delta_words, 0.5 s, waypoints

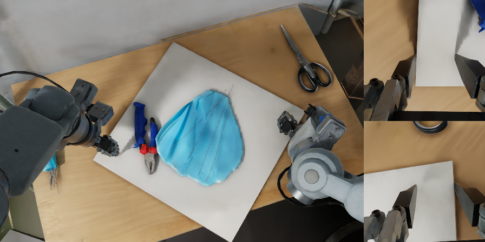R 268 1124 451, 5 74 67, 84 33 -43, 47. L -174 1125 372, 22 97 8, 88 -16 -44, 47. Camera 1143, 0 93 37, 100 0 0

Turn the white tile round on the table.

R left 8 up 2 away 14 ccw 4 tipright 1 close 1 L right 16 down 1 near 28 ccw 3 tipright 2 close 1
